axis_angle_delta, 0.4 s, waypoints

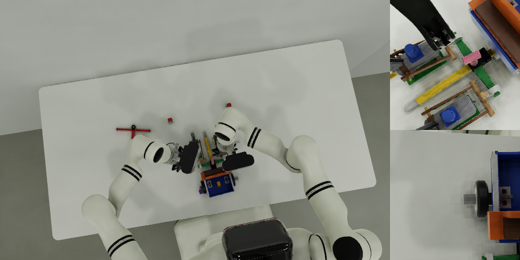R 321 -43 76, -16 0 -99, 0 100 0, 18. L 333 105 81, -8 -27 -96, -84 54 -8, 22. Camera 222 81 1385, 16 -3 -99, -25 -97 -1

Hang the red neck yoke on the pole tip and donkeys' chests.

right position: 0.6 0.3 1.7; rotation: 0.38 -0.48 0.79 8.1; gripper: 1.8
left position: 0.5 4.1 1.1; rotation: -0.03 -0.57 -0.82 2.4; gripper: 2.7
